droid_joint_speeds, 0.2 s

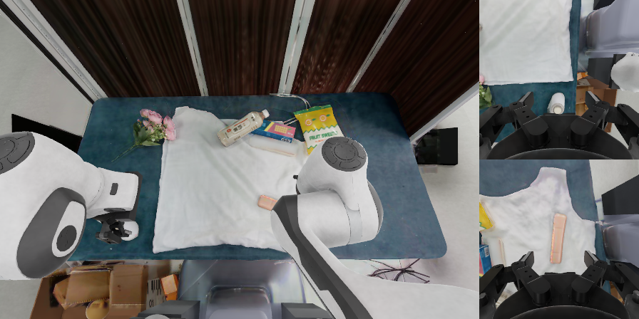R joints 10 -19 0 -155 -1 138 69, 394 -185 207, 3 -1 -100, -97 24 -4, 85. L joints 1 -41 1 -154 0 112 44, 325 256 312, -1 -1 -100, -100 -3 1, 85. Camera 212 -28 878, 42 3 -91, 2 -100 -3

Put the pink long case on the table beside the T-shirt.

[0.19, 0.33, -0.07, -0.01, -0.01, 0.33, 0.33, 0.00, 0.00, 0.00, 0.00, 0.00, 0.00, 0.00, 0.00, 0.00]
